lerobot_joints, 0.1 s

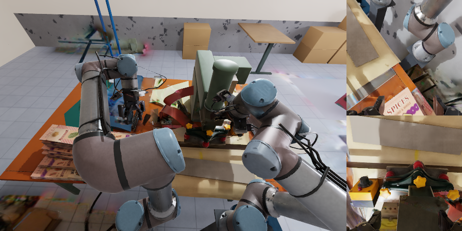R joints -41 -55 -111 -87 69 45, 373 -161 413, 46 -2 -89, -2 100 -3, 87. L joints -69 -95 -81 -125 97 -33, 391 286 349, -50 -6 -86, -70 61 37, 78. Camera -87 72 920, 68 1 -73, 4 -100 2
{"right_j1.pos": -41.1, "right_j2.pos": -54.7, "right_j3.pos": -110.7, "right_j4.pos": -86.9, "right_j5.pos": 69.1, "right_j6.pos": 44.8, "right_grip.pos": 100, "left_j1.pos": -68.7, "left_j2.pos": -94.6, "left_j3.pos": -80.7, "left_j4.pos": -124.6, "left_j5.pos": 97.2, "left_j6.pos": -32.9, "left_grip.pos": 88}

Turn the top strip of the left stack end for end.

{"right_j1.pos": -41.1, "right_j2.pos": -54.7, "right_j3.pos": -110.7, "right_j4.pos": -86.9, "right_j5.pos": 69.1, "right_j6.pos": 44.8, "right_grip.pos": 100, "left_j1.pos": -71.3, "left_j2.pos": -97.9, "left_j3.pos": -80.3, "left_j4.pos": -124.0, "left_j5.pos": 99.9, "left_j6.pos": -40.4, "left_grip.pos": 88}
